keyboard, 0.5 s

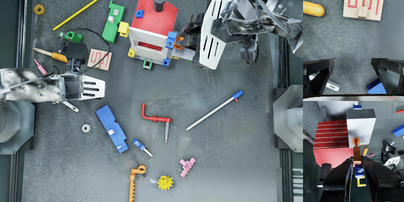R 66 505 183, -49 86 11, -26 -2 -97, 11. L -207 675 92, 0 99 17, 100 1 -10, 61. Camera 719, -1 100 8, 100 1 0

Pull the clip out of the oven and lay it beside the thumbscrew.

R> d1 r7 x11
